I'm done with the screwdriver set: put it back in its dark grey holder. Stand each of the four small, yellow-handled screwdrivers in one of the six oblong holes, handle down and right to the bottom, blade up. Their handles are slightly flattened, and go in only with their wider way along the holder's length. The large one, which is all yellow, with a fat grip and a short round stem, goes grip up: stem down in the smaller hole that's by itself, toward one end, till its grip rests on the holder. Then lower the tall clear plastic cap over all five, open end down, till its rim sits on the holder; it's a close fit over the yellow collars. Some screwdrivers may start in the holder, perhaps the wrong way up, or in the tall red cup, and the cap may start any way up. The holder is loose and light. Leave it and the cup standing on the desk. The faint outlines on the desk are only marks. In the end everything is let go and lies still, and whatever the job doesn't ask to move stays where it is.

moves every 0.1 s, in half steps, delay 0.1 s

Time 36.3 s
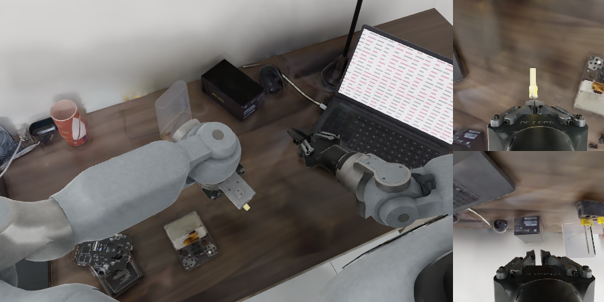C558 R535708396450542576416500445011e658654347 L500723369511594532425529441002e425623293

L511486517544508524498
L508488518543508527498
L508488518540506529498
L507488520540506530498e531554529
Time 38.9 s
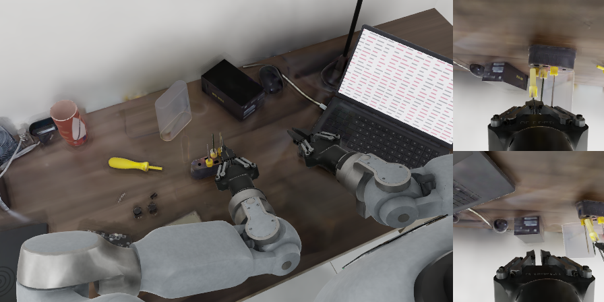C558 R535708396450542576416500445011e658654347 L497713390474536590406513468002e438652295

L497506501
L502506501e503530469
L502506501e504536461
L495510496
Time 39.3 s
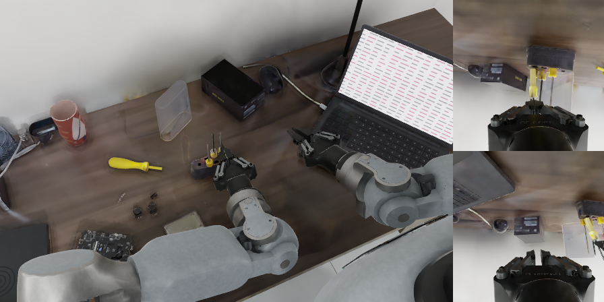C558 R535708396450542576416500445011e658654347 L496714391475535590406513468002e438657290

L498504499
L501502498e503520475
L500502496e503524469
L497504492
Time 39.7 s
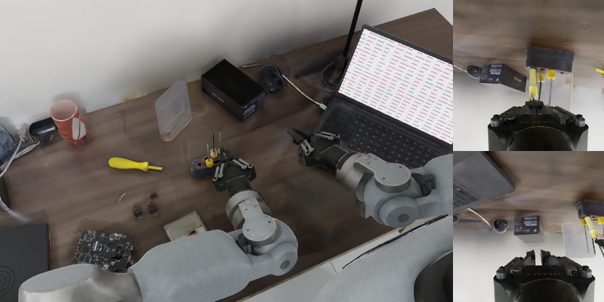C558 R535708396450542576416500445011e658654347 L496715390474535590406513468002e439661285

L498502493
L502502494496500499498
L501502496e505514483
L502502501489500502498e507516488
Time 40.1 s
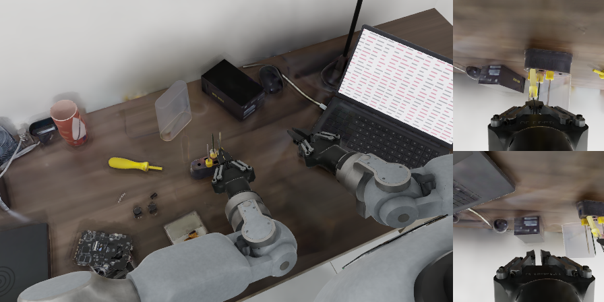C558 R535708396450542576416500445011e658654347 L495715390474536590406513468002e438662283

L503504503483500506498
L507500509483500506498
L510500513484500507498
L507496509492500503498e512508509
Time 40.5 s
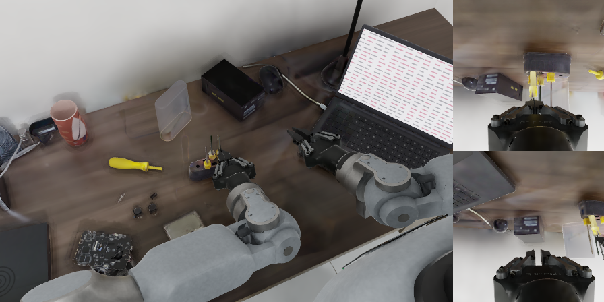C558 R535708396450542576416500445011e658654347 L495717390472546585406505466002e440663283

L504494506e506508496
hold
hold
hold
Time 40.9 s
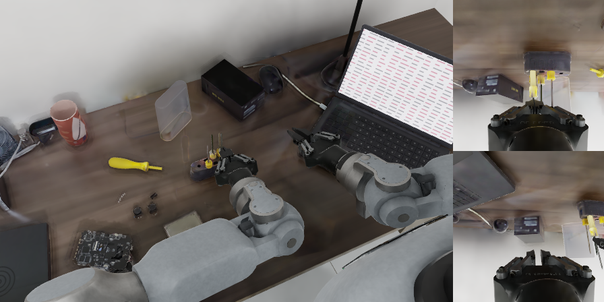C558 R535708396450542576416500445011e658654347 L496716391472547584406503466002e441664284

hold
L501504503495500502498
L500508506490500505498
L499512508493500502498
L498516506
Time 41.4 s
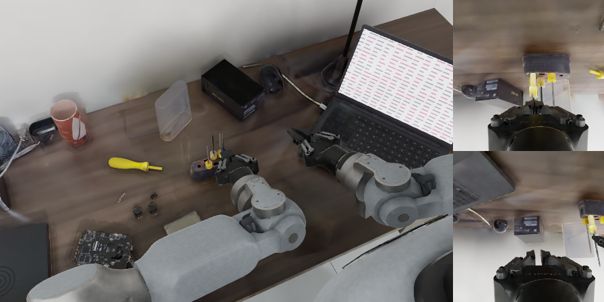C558 R535708396450542576416500445011e658654347 L496718392471550582406500466002e442664285

L499526502e514524482
L500530500e517528479
L499526497
L498518499
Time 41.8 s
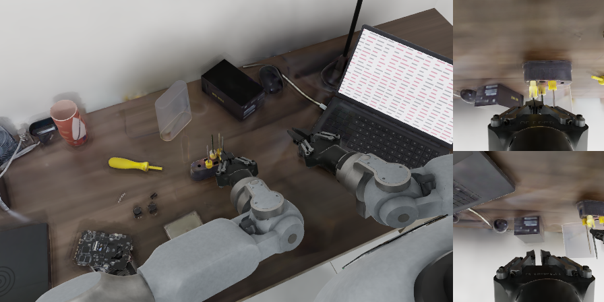C558 R535708396450542576416500445011e658654347 L496722392471551581406500466002e443667283

L499510502
L500510500
L500504500500498500514e508514490
L501504498500500500510e508512490
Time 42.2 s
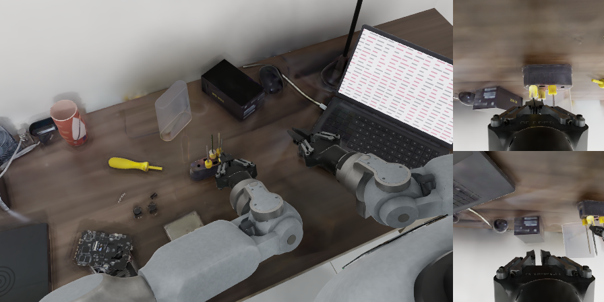C558 R535708396450542576416500445011e658654347 L496724392471550581406500466003e444668283

L500502500500500500507
hold
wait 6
L504494489
L509486478
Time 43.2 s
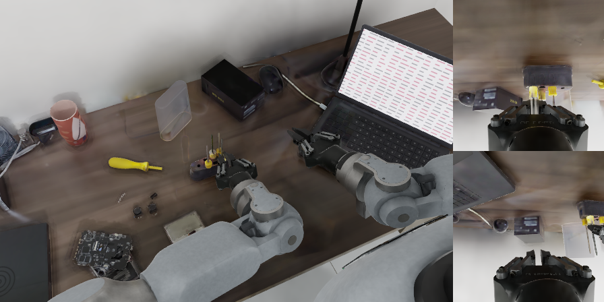C558 R535708396450542576416500445011e658654347 L496725392471550581406500466011e445669282

L515468450498500493536
L517456429495500485536e482504446
L489450425490496466527e455484418
L459450430485490451509
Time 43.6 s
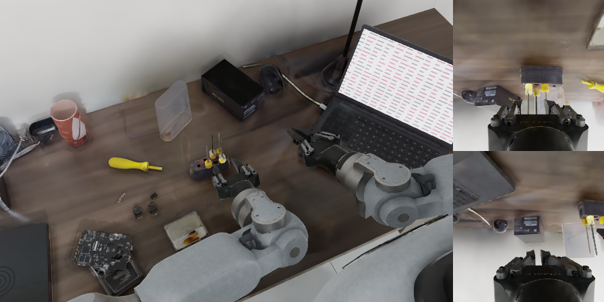C558 R535708396450542576416500445011e658654347 L497720383471553580406503465039e442669276

L423462472484484447500
L418484507482484446500
L401496528479480449500
L400504532476478452500
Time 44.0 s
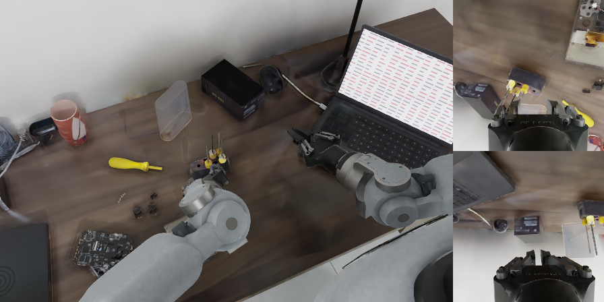C558 R535708396450542576416500445011e658654347 L485717375489572568417531454047e429658260

L396510535471472452500e487480495
L394514536469470453500e499494514
L391516537465468456500
L387520537460466459500
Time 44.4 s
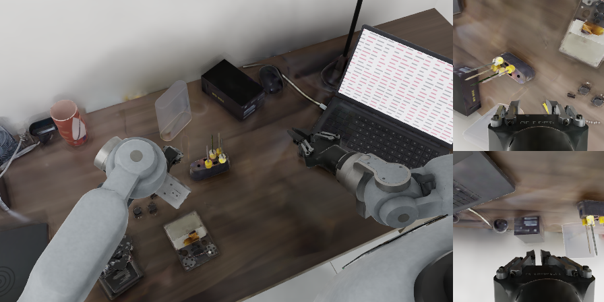C558 R535708396450542576416500445011e658654347 L466720380511587548444545430047e426652260

L387522537460466461500
L382524538460466465500
L382524533463470473500
L386524533466474478500
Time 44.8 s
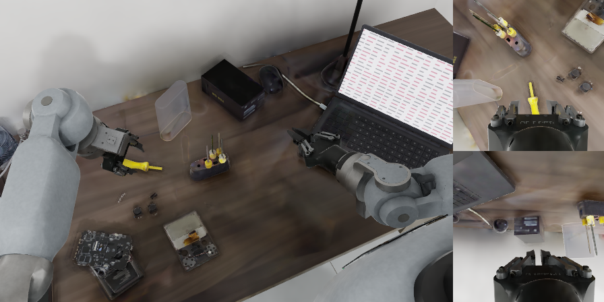C558 R535708396450542576416500445011e658654347 L447724387529592525471533410047e429651277

L406530526475480486500
L427536521482484491500e529456591
L460536508489490496500e516466553
L481528504496494500500
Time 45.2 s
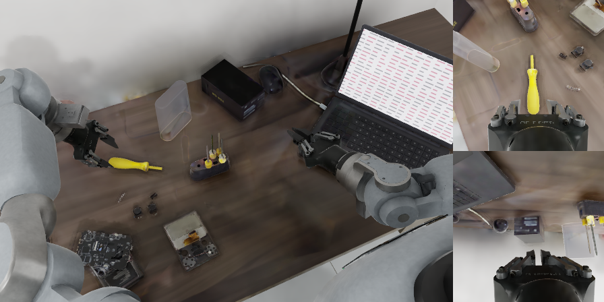C558 R535708396450542576416500445011e658654347 L432729392536592514484521404047e435646296

L496516499
L502506501
hold
hold
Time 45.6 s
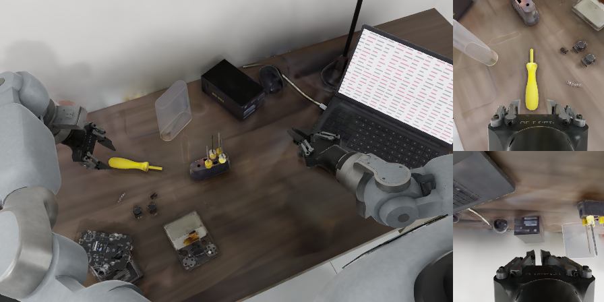C558 R535708396450542576416500445011e658654347 L431732393535592514486520403047e436644299

hold
L503508503
L509514505
L513524505500500500490
L514534503500500500490
L513532501500500500493
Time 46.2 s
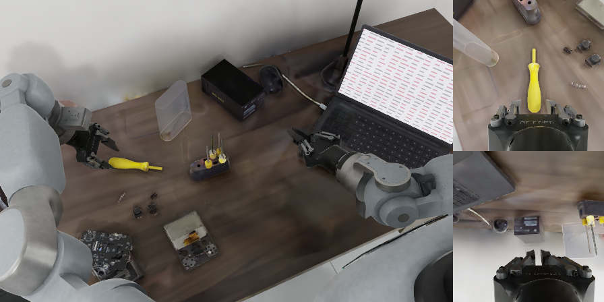C558 R535708396450542576416500445011e658654347 L433735394535592514486521403042e437645300

L509526499e503494508
L504516500e499488508
L496508499
L496500500500500500474
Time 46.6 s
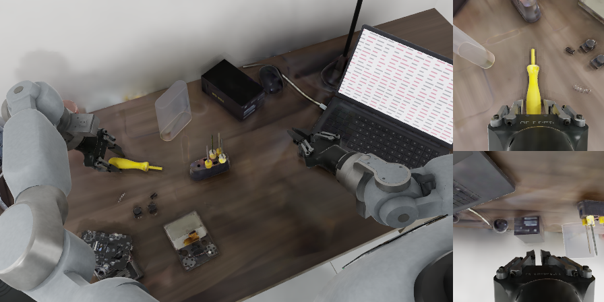C558 R535708396450542576416500445011e658654347 L435740394536592514485521403038e438645301

L498500499500500500474
L498500499500500500481
L500500500500500500488
L500500500500500500488
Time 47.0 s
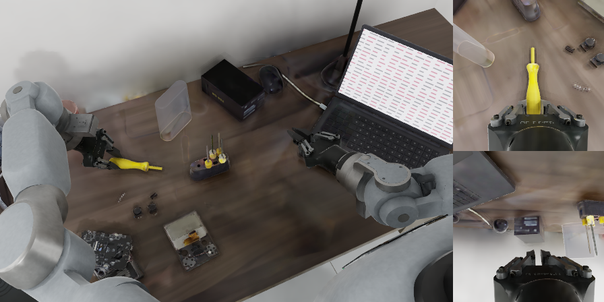C558 R535708396450542576416500445011e658654347 L434740394535592514485521403024e438645301

L500500500500500500488
L500490500
L500478500
L499464502
L502454507
L503460508
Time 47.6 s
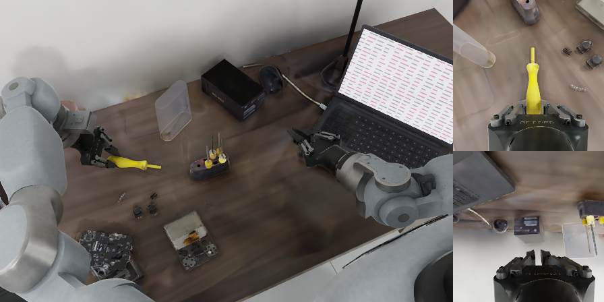C558 R535708396450542576416500445011e658654347 L434736393535593514485520403024e436644300

L504472506e486476497
L504486501e490482498
L496496499
hold
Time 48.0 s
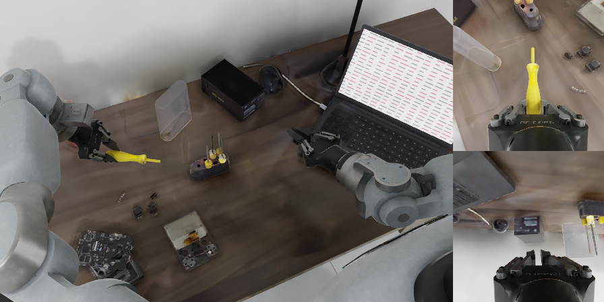C558 R535708396450542576416500445011e658654347 L434731394536592514485521403024e434641299

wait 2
L504488501
L506478500504502500490
L520460499522514498490
L534452496537526497490
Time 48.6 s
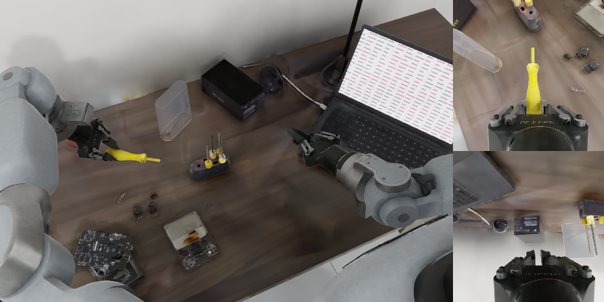C558 R535708396450542576416500445011e658654347 L435728394536592517484524404024e432640295

L547454490549536500490
L556452494559542502490
L551458490557540507490
L547460488552538510490
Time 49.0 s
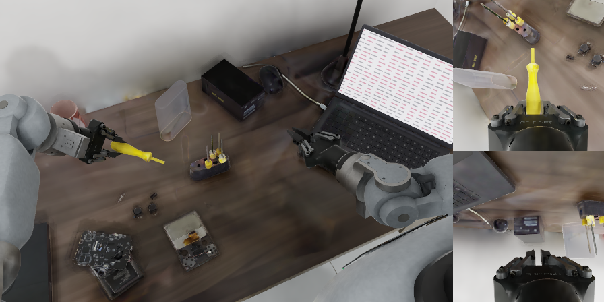C558 R535708396450542576416500445011e658654347 L440720394540583537465552422024e423641277

L550460492552538514490e483488427
L542464491554536517490e485484434
L546468488551540522490
L548470487552542527490
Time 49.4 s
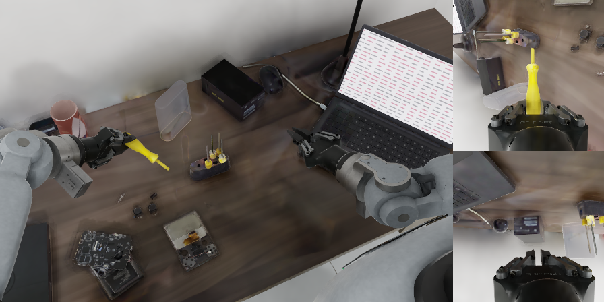C558 R535708396450542576416500445011e658654347 L447712393544568558438570465024e419639259

L551464490555544530490
L550466487556546533490
L557470486556550533490
L558476484556550533490
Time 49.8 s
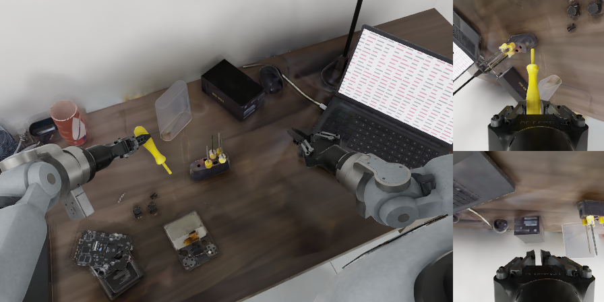C558 R535708396450542576416500445011e658654347 L455706391549555567420560509024e419637252

L559482482559546530490
L559488482563544527490
L559498482560538521490
L558500484558532516490
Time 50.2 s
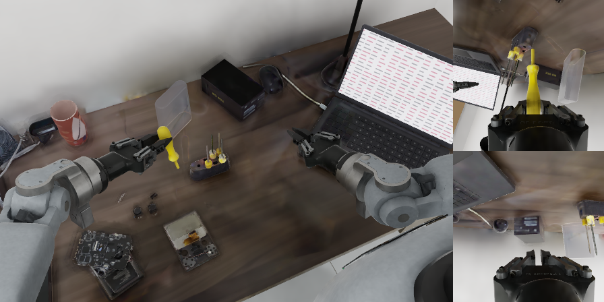C558 R535708396450542576416500445011e658654347 L469700388565534568424520562024e419640251

L553508484547524512490
L548510487538516508490
L531514491520508504490
L516520493506502500490
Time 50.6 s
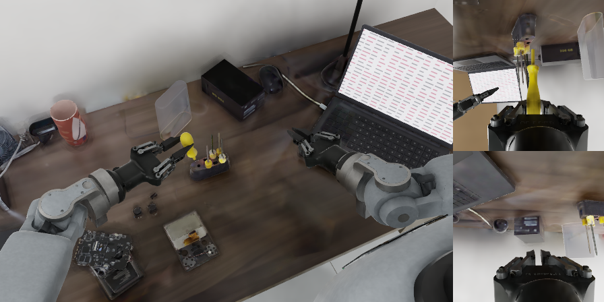C558 R535708396450542576416500445011e658654347 L481700385573518565435492575024e422646254

L503512499e508518495
L500506500e507514494
hold
hold
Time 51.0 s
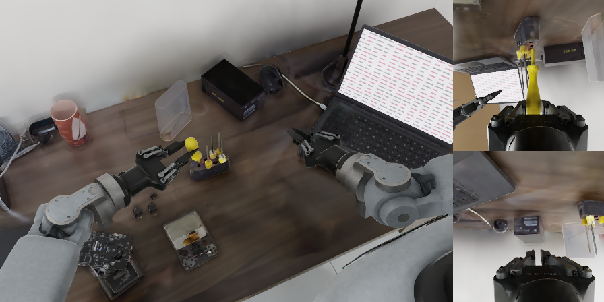C558 R535708396450542576416500445011e658654347 L482702384574517565435490576024e423649254

hold
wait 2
L501506498
L503514497
L503516497
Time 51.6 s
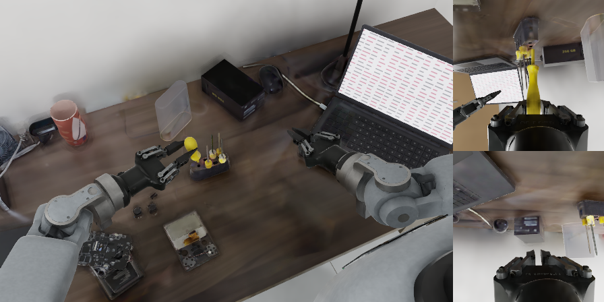C558 R535708396450542576416500445011e658654347 L482703384574516566435490575024e424649254

L501512496
L501510498
L501510498
L503508497e509516493
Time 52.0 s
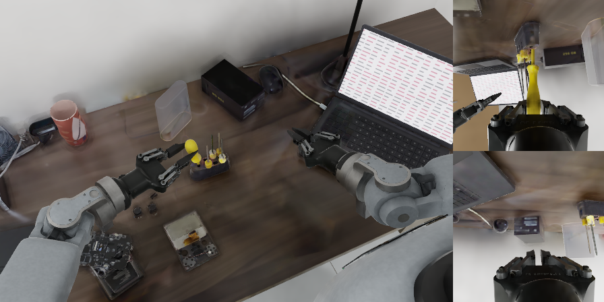C558 R535708396450542576416500445011e658654347 L482705384574516566435490575024e424650254

L501508496e510518491
L501504498
L499502497
L500502496
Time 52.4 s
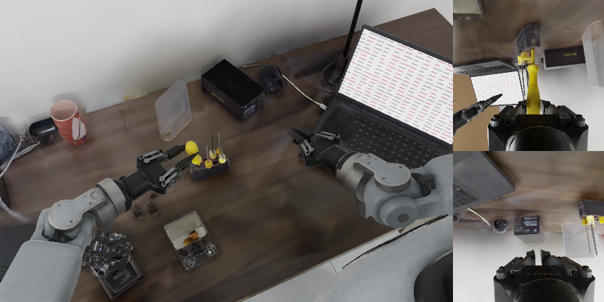C558 R535708396450542576416500445011e658654347 L482706384574516566435490575024e425652253

L500502496
L500502496496500500490
hold
L505500504490500505490e501502496
L508500512484502507490e499498502
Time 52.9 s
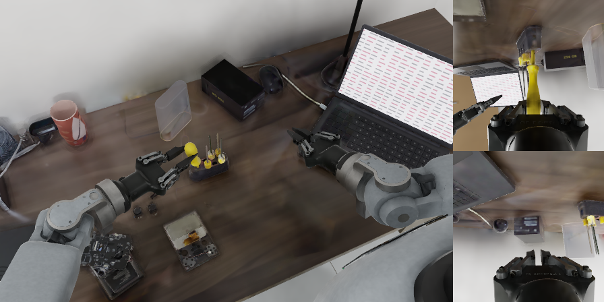C558 R535708396450542576416500445011e658654347 L482707383573519565435492575024e425652253

L512492518484502507490
L512496520482500508490
L509496510490500505490
L506494502
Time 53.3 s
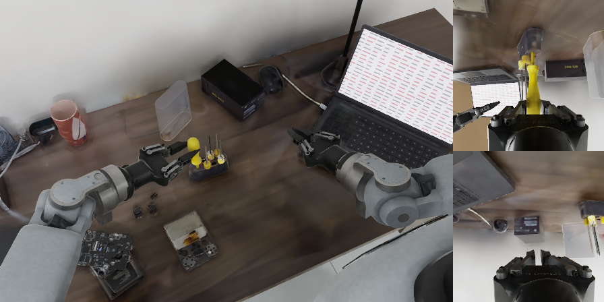C558 R535708396450542576416500445011e658654347 L483707387572530562435498576024e424651254

hold
hold
hold
L503504503493500502490
